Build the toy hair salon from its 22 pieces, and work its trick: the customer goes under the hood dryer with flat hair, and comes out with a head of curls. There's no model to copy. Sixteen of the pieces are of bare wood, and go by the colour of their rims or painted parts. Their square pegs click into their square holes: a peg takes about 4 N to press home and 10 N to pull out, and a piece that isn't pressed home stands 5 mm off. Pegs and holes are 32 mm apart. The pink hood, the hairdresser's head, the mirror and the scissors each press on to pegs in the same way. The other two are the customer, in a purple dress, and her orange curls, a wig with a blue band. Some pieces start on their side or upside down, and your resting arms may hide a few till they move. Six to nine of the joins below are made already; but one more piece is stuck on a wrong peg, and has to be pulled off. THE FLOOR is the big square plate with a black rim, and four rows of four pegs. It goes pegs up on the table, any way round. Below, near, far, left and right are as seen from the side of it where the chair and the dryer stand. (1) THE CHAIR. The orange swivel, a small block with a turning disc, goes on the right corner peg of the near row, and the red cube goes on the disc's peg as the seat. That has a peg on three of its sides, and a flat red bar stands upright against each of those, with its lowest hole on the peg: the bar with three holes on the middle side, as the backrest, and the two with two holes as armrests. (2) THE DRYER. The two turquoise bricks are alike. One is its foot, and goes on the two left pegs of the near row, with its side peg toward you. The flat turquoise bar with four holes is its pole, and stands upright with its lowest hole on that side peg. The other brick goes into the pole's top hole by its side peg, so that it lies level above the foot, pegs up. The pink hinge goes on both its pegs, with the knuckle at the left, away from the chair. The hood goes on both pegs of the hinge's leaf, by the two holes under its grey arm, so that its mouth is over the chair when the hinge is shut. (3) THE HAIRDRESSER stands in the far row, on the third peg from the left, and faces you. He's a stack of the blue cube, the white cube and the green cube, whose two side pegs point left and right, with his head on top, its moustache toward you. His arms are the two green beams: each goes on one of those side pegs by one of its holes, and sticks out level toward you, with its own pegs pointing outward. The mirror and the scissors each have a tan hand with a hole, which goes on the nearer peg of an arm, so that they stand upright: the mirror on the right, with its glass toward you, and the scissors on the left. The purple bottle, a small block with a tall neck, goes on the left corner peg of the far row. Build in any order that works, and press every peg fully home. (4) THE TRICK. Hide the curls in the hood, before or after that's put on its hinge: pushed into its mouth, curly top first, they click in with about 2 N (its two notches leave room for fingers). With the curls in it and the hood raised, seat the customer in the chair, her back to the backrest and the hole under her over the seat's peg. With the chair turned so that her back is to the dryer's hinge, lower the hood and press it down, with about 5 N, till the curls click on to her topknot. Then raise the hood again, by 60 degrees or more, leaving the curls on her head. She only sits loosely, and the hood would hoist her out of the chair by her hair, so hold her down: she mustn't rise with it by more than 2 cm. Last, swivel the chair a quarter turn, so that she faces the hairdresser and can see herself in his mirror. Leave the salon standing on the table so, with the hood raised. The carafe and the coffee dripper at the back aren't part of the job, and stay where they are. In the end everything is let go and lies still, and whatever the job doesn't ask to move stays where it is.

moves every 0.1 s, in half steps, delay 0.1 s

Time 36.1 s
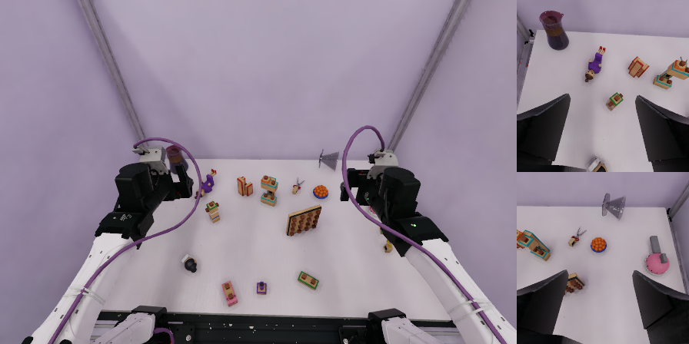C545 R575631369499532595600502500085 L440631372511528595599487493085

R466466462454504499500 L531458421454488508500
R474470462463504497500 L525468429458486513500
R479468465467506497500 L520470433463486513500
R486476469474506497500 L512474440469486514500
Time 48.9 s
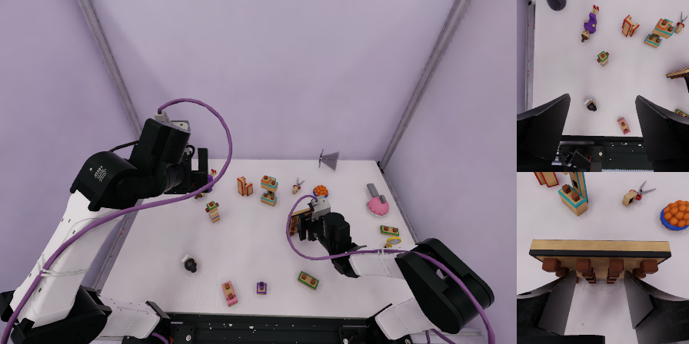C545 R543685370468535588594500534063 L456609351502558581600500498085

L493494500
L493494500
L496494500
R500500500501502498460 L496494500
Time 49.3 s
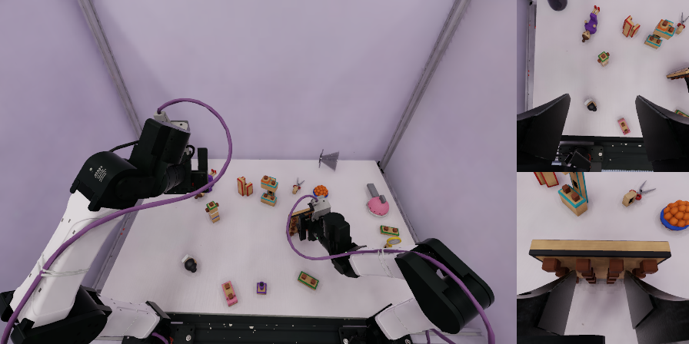C545 R544685370468535588594500534063 L456609351501558582600500499085

R500500500501502498460 L497494498
R500500500501502498460 L496494500
R500500500500500500460 L496494500
R500500500500500500460 L496494500
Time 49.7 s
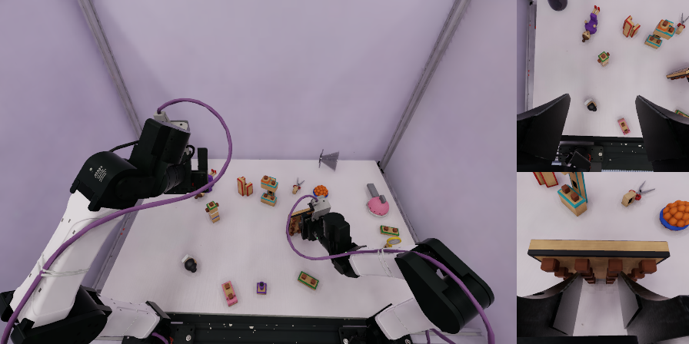C545 R544685370468535588594500534045 L456609351501558582600500499085

R500500500500500500460 L497494498
L497494498
L496494500
L496494500
L496494500
L497494498
L497494498
L497494498
L496494500
L496494500
L496494500
L496494500
L496494500
L496496500
hold
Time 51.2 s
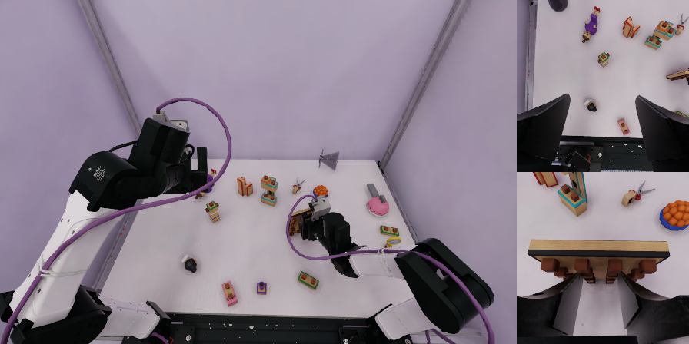C545 R544685370468535588594500534045 L456608351501557582600500499085

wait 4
R500484500
R500468500
R494452499491502508490
R487438499482504515490
R473440498466508531490
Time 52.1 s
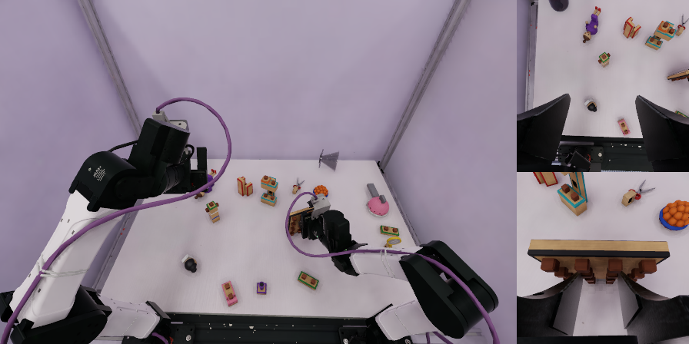C545 R543682371468537587594500534045 L456608351500557582600500500085

R464458495450512543490
R459486483434516547490
R458504473423518550490
R459514472417524549490
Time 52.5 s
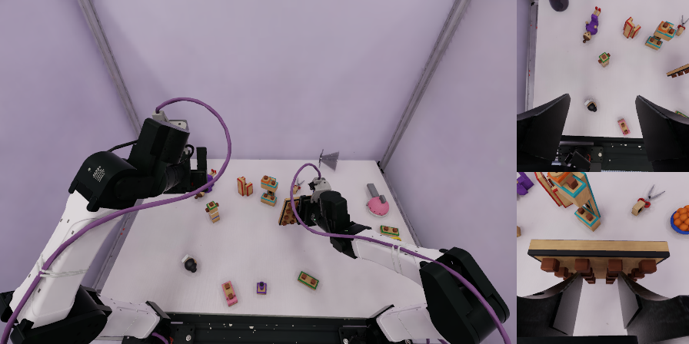C545 R537671374465544583594522527045 L456608351500557582600500500085

R460520470415526548490
R461522468414532545490
R462520466414536545490
R462522469416540542490
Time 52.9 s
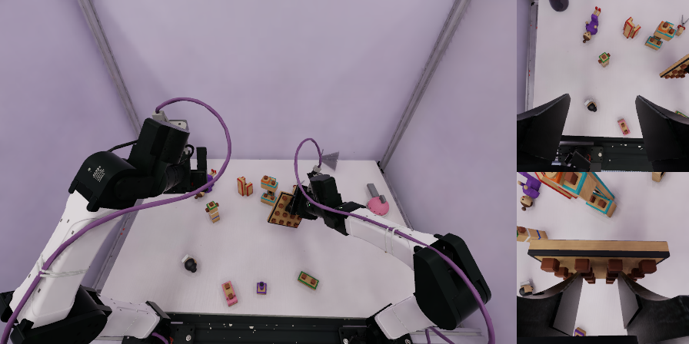C545 R530671374463562569588547505045 L456608351500557582600500500085

R462524469417542540490
R462530469416546537490
R462532466416550534490
R462536466416552530490
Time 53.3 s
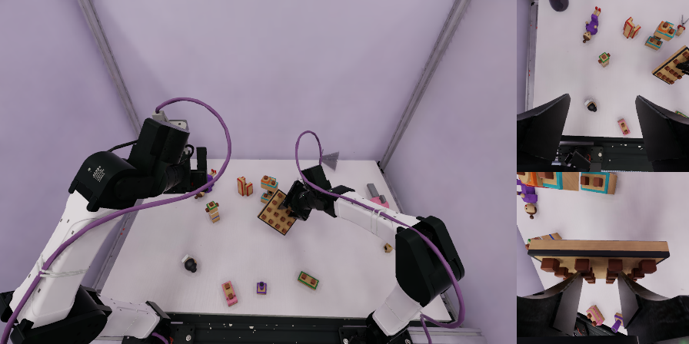C545 R524674374462576552576558471045 L456608351500557582600500500085

R462538466415554527490
R463542467418556522490
R462544466419556520490
R464542463422554515490
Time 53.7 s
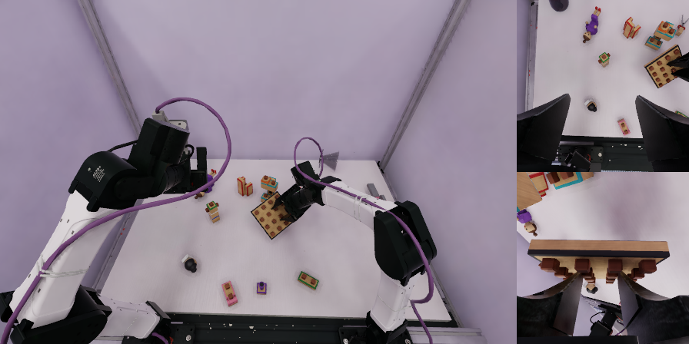C545 R519681375463586534557550435045 L456608351500557582600500500085

R462538462426552513490
R463532460431548508490
R464528458434546506490
R469524457439542502490
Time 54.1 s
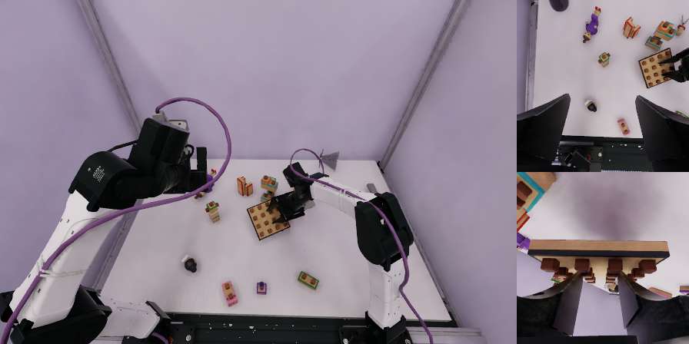C545 R514687376464591518536532412045 L456608351500557582600500500085

R474522457442538501490
R479528456447532500490
R483534458453528498490
R490540457463520497490
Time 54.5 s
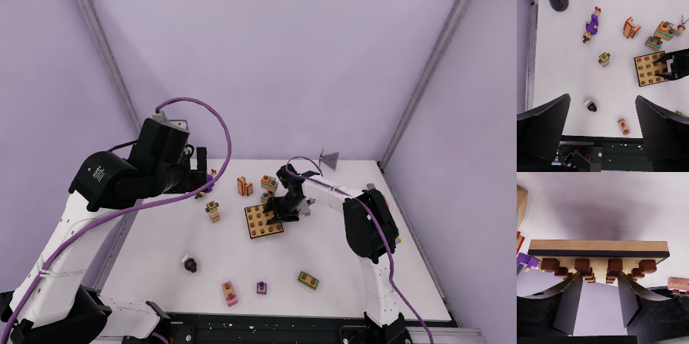C545 R510692376464593507520515403045 L456608351500557582600500500085

R493540457470512499490
R495524460478506499490
R497512461481504501490
R498510460482502499490
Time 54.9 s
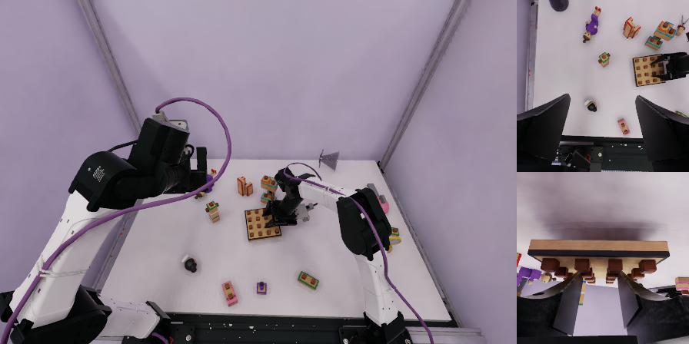C545 R509696375465594503514508401045 L456608351500557582600500500085

R498510460482502499490
R498510460482502499490
R498510460482502499490
R498510460482500499490
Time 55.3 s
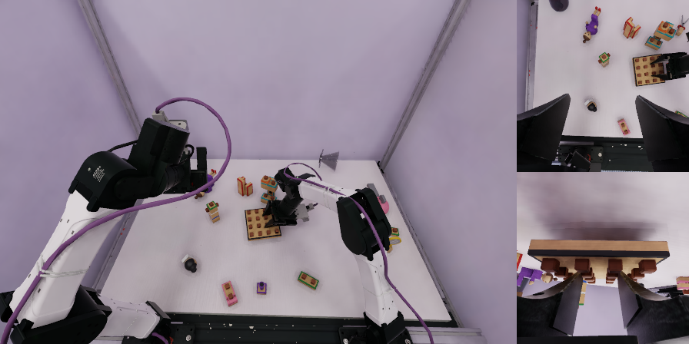C545 R509696375465594503513508401045 L456608351500557582600500500085

R498512460482500499490
R498510460482500499490
R498510460482500499490
R498510460484500500490
R498510460484500500490
R498510460482500499490
R499510458482500499490
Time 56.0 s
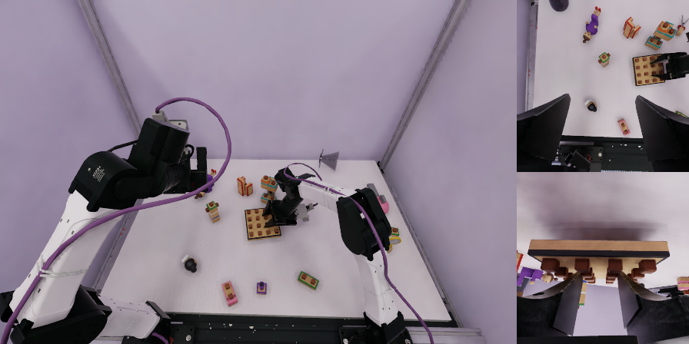C545 R509696376465594504513509401045 L456608351500557582600500500085

R499510458482500499490
R499510458482500499490
R499510458482500499490
R500510456482500499490
R499510458482500499490
R500510461482500499490
R502506464485500498490
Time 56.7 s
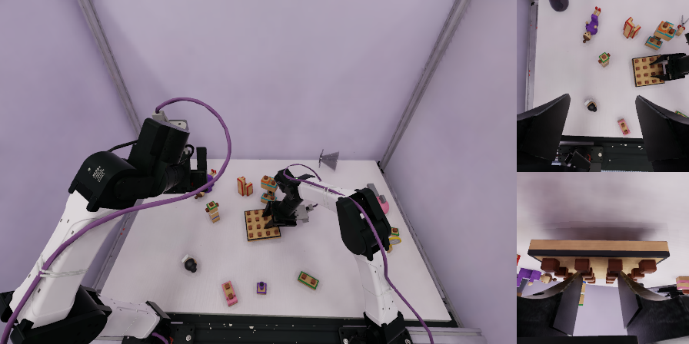C545 R509696375465594502513507401045 L456608351500557582600500500085

R503506467485500498490
R503508467485500498490
R503508467485500498490
R503506467485500498490
R503512455481500496490
R504516445477502496490
R505518443477502496490
R506520446477500496490
